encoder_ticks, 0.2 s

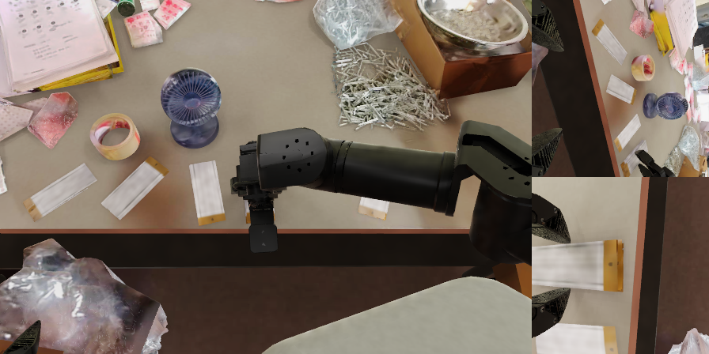R joints -76 -8 98 -71 41 -16 67, 513 52 20, 34 0 -94, 0 100 0, 57. L joints 32 7 60 -141 0 45 -77, 267 442 163, 75 -31 -58, -38 -93 0, 92. Camera 135 64 815, 45 -3 -89, -8 -100 0
1185,1959,3162,1243,2517,1867,2806,57,2417,2128,2731,448,2046,2559,1170,92

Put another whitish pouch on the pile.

1187,1960,3164,1245,2519,1869,2805,72,2417,2128,2731,448,2046,2559,1170,92
